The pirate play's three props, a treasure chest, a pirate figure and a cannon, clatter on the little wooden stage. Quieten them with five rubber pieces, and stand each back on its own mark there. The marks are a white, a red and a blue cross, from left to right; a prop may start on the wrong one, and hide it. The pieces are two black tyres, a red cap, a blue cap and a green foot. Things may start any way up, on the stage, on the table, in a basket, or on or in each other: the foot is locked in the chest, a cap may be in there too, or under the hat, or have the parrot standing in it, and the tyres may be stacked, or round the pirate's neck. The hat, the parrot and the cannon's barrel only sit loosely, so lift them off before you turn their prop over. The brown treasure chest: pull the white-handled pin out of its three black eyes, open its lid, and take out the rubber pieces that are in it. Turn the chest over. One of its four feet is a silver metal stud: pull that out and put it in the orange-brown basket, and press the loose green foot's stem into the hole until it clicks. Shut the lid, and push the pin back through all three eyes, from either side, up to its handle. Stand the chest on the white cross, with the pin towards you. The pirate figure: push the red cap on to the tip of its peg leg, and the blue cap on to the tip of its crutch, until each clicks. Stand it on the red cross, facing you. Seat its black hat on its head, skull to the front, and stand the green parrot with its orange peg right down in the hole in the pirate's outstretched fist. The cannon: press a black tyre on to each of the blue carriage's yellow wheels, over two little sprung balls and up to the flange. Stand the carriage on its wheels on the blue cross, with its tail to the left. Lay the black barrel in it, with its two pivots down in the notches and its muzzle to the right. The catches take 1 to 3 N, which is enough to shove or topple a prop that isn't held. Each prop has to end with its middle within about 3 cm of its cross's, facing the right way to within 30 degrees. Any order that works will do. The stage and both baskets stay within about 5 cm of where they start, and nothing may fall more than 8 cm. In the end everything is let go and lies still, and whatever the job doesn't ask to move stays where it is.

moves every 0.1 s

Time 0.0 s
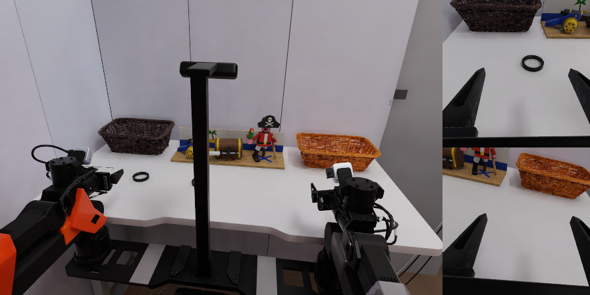C524 R573598414510504599598484491094 L411601439514511598599497486094

R499486501498500501500 L501486501498501500500
R497472503496498502500 L503473503496501500500
R497454509494498504500 L505457508494502499500
R496448515492498505500 L505451513492501499500
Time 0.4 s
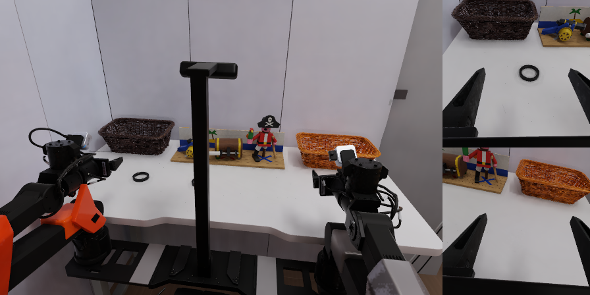C524 R572585415508508599599487493094 L412589440516514598599496484094

R497446523490498506500 L507448520491502499500
R501448528489499506500 L506450525490501499500
R501451534488498507500 L507453530489501499500
R501453538488497507500 L506454534489501498500
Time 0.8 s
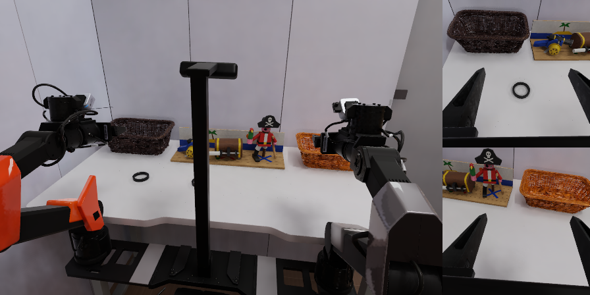C524 R571564424504520598600496497094 L415568448520523595598492482094

R503457544487498507500 L507457539488501498500
R509460548487501508500 L509460542487502498500
R506466552486498510500 L508464547486502498500
R508470555485498511500 L505467550486502497500
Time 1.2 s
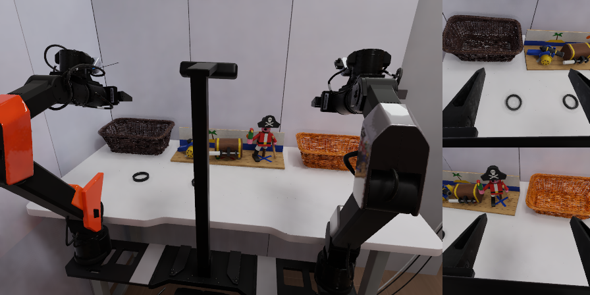C524 R573548440500535594600507498094 L419551462524535590597486480094

R510481549486500510500 L503477546486501497500
R509490540488500508500 L501487539488500497500
R506497529490499506500 L502493530490500497500
R505495523493500505500 L501494524492500498500
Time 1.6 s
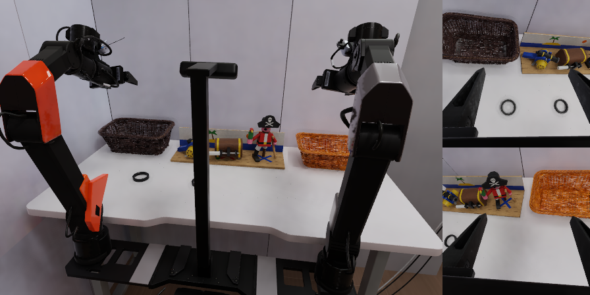C524 R576543452496547588598517496094 L420544474526546585596480481094

R504497519495500504500 L501495520494501499500
R502499513497499502500 L500499513496500499500
R501501510497500503500 L499501511495500499500
R501501508496500503500 L499501509495500499500
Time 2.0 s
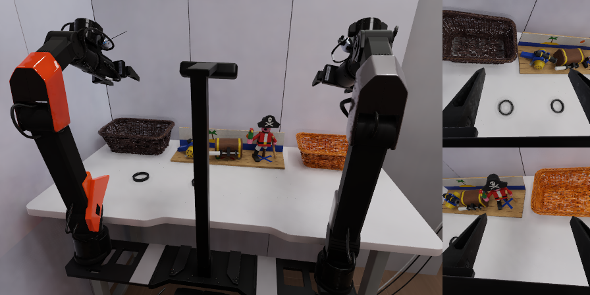C524 R577542456495551586598520494094 L420543478528550582596478481094

R501500509496499503500 L499500511495500499500
R502501510496499503500 L500501511495500499500
R502501510497500503500 L500500511495500498500
R501501510497500503500 L500501510495500498500
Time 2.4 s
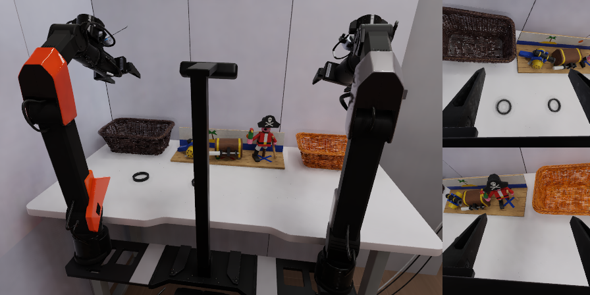C524 R578542459493554584597524493094 L421542481529553579595475482094

R500501508497499502500 L499502509496500499500
R500501505 L499502506
R500502503 L499502503
R499501502 L499502501
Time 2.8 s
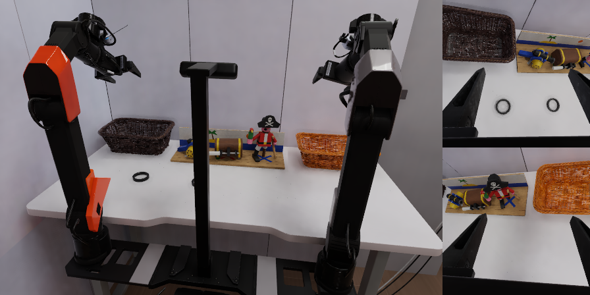C524 R579542460492555583596525493094 L420541483530555578595474482094

L499502501
L500502501
L500502501
L500502501
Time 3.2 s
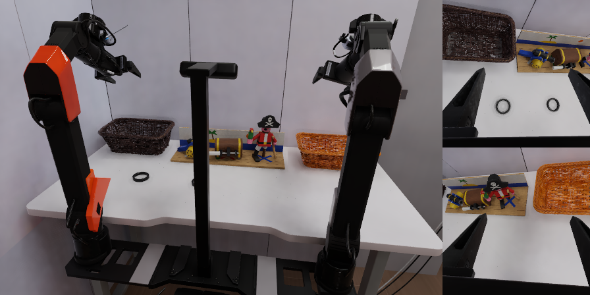C524 R579542460492556583596525493094 L420542483530555578595474482094

hold
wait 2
L510506501498502500500
L520511501495504501500
L529518502493505501460
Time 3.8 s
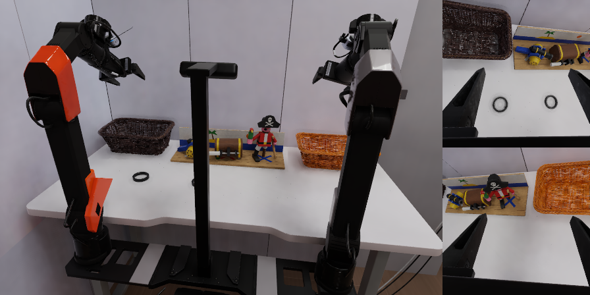C524 R579542460492556583596525493094 L425544483531558575595474481087

L532521504492505502460
L532521503492506502460
L532521504493505502466
L532522504493503502478
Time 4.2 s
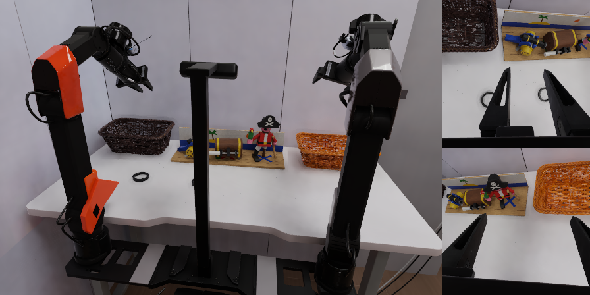C524 R579542460492556583596525493094 L437552484534566567594474478032

L532523503493503503491
L532523504494503503500
L533524504494502503500
L532524503494501504500
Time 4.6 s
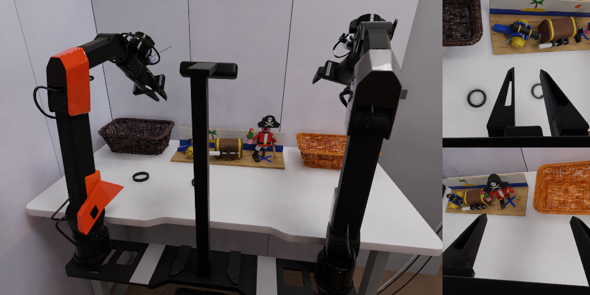C524 R579542460492556583596525493094 L449560484533573560595476478027

L532524503495501504500
L532524503496500504500
L532523503497500504500
L532525502498499505500
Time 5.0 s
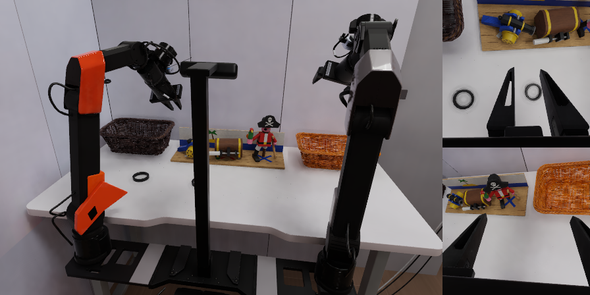C524 R579542460492556583596525493094 L461569485528577557596480480027

L532525502499498505500
L532525501499499504500
L532525502500498504500
L532526502501497504500
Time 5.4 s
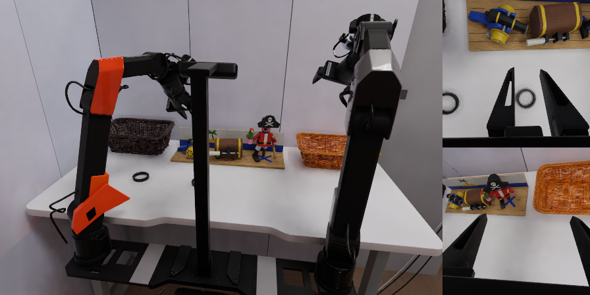C524 R579542460492556583596525493094 L472577486522578559597485483027

L533525501501497504500
L532526501502497504500
L533526501503497504500
L532525501504496503500
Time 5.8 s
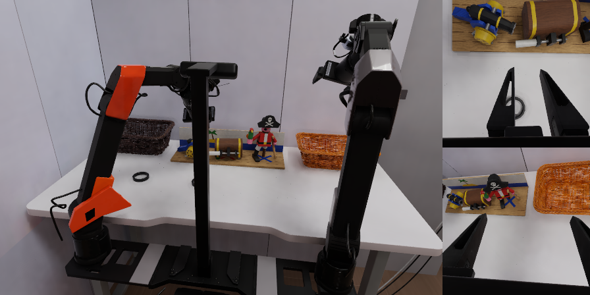C524 R579542460492556583596525493094 L484586486515577563599490488027

L532526501505496503500
L532526503506496502500
L531526503506496502500
L528527505506495502500
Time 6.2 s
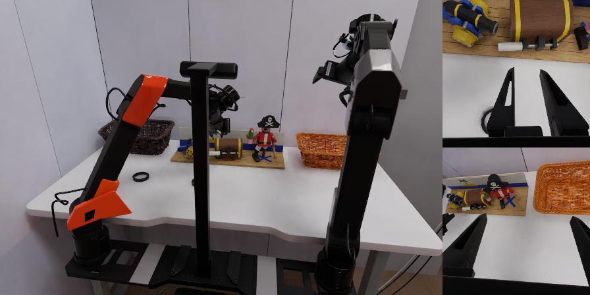C524 R579542460492556583596525493094 L495595487509571570600493495027

L525526507506496501500
L521524508505497501500
L516520506504497501500
L511512503503498500500
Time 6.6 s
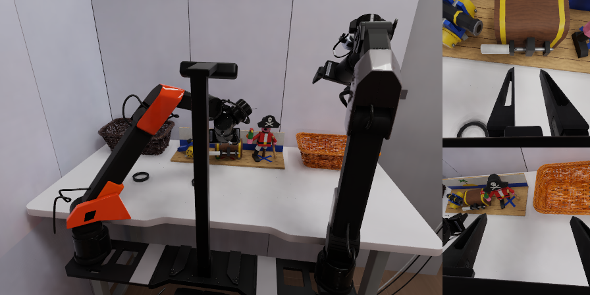C524 R579542460492556583596525493094 L502603489504567574600495499027

L507509505
L504507507
L502507507501499500500
L501508507
